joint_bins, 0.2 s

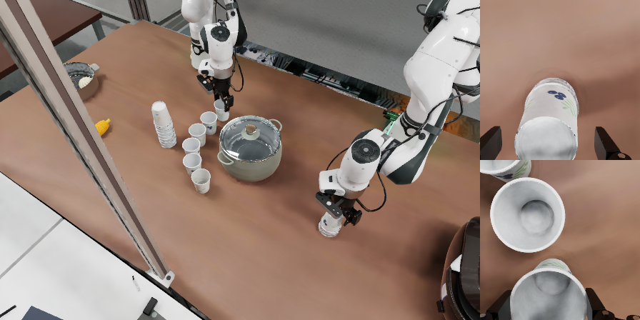R joints -69 1 116 -149 -4 146 73, 288 -216 97, -1 -5 -100, -37 -93 5, 72. L joints -8 15 -4 -127 1 141 6, 532 412 102, -3 0 -100, -33 -94 1, 89. Camera 1142 422 1090, -51 -33 -80, -53 85 -1

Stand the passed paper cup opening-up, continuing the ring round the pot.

129 125 128 129 140 130 118 92 128 128 128 128 128 128 128 255
